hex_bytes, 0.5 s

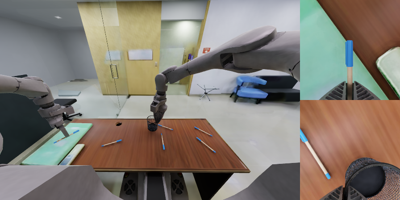R 55 458 519, -5 100 3, -84 -6 54, 3. L -590 496 427, -1 100 0, 78 0 -63, 7. Base. Camera 590, 0 46 89, 100 1 0

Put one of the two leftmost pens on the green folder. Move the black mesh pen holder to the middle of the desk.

8F29218528008256AFFFF6D96F78388057F264AF7D800800800
